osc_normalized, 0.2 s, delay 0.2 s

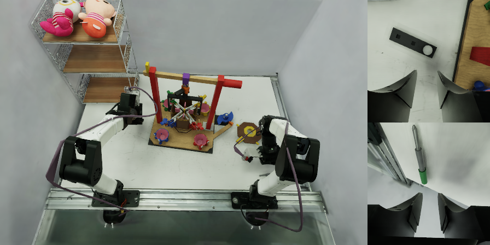R 164 -427 58, -39 -28 -88, 91 6 -42, 29. L 367 254 82, 63 -1 -78, 0 -100 1, 38. Camera -160 31 953, 51 -2 -86, 1 -100 3

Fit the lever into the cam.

[0.000, 0.000, 0.000, -0.005, 0.002, 0.008, 0.34, 0.000, 0.000, 0.000, 0.000, 0.000, 0.000, 0.12]
